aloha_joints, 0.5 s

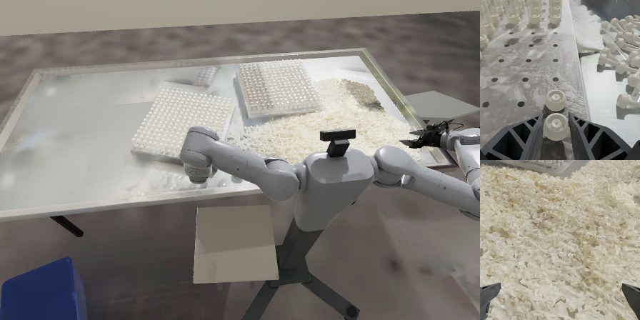R joints -5 40 -3 -98 60 10 62, 255 -508 202, 71 38 -59, 48 -88 1, 82. L joints 112 32 -47 -109 -101 -37 -11, 378 408 69, 80 -26 -54, -32 -95 -1, 17. Camera -447 395 1103, 59 -9 -80, -13 -99 1
[1.958, 0.552, -0.813, -1.909, -1.771, -0.654, -0.199, 0.20, -0.087, 0.699, -0.057, -1.702, 1.056, 0.171, 1.089, 0.99]

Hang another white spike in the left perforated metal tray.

[1.959, 0.547, -0.815, -1.904, -1.776, -0.651, -0.208, 0.36, -0.087, 0.699, -0.057, -1.702, 1.056, 0.171, 1.089, 0.99]
